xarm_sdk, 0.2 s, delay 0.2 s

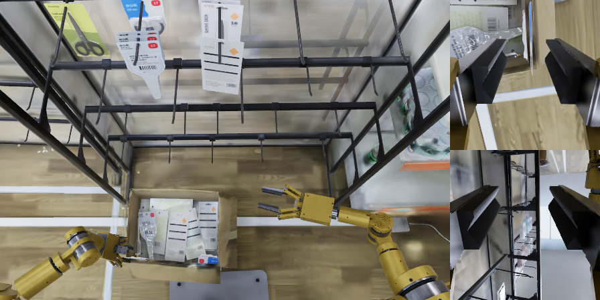R 369 -177 619, 30 93 -21, -95 32 3, 44. L 234 325 380, -6 -18 -98, -98 21 2, 34. Camera 68 -50 1909, 35 -1 -94, -5 -100 -1
right.set_servo_cartesian([368.6, -177.1, 619.1, 172.8, 78.0, -115.5])
right.set_gripper_position(407)
left.set_servo_cartesian([233.6, 324.9, 379.6, 178.8, -10.8, -101.7])
left.set_gripper_position(321)

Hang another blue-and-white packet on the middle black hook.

right.set_servo_cartesian([368.7, -177.1, 619.1, 173.2, 77.9, -115.2])
right.set_gripper_position(419)
left.set_servo_cartesian([230.4, 328.2, 377.7, 178.4, -10.6, -101.6])
left.set_gripper_position(319)
